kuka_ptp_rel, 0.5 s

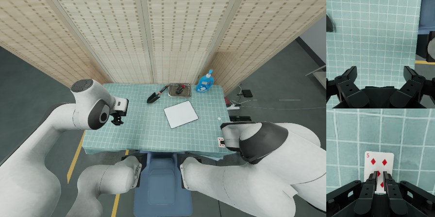R joints -16 13 -31 -161 43 170 -133, 190 -547 22, 1 0 -100, 0 -100 0, 12. L joints -1 -40 1 -153 0 112 45, 332 249 317, -1 -1 -100, -100 0 1, 85. Camera 152 -25 891, 38 2 -92, 2 -100 -1

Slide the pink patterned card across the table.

R: PTP_REL {A1 -4.31, A2 0.14, A3 0.28, A4 -0.09, A5 1.12, A6 0.15, A7 -5.20}
R: GRIP(12.1)
